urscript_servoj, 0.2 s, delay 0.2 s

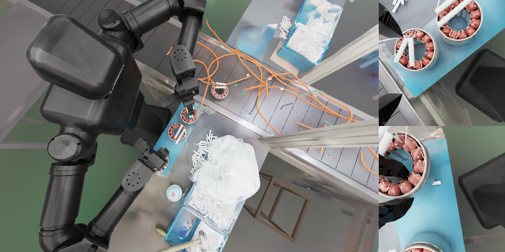R joints 106 -98 -83 -148 23 5 79, 232 -223 50, -1 0 -100, 46 89 0, 31. L joints 83 134 79 -139 -2 36 -81, 307 85 112, 0 0 -100, -55 84 0, 94. Camera 371 -159 825, -4 18 -98, 98 21 0
servoj([1.8457, -1.7093, -1.4543, -2.5748, 0.4099, 0.0828, 1.3799]) # right
rq_move(172) # right
servoj([1.4515, 2.3445, 1.3711, -2.4192, -0.0280, 0.6231, -1.4190]) # left
rq_move(0) # left

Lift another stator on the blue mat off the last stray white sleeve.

servoj([1.8329, -1.7008, -1.4672, -2.5879, 0.4008, 0.0778, 1.3849]) # right
rq_move(255) # right
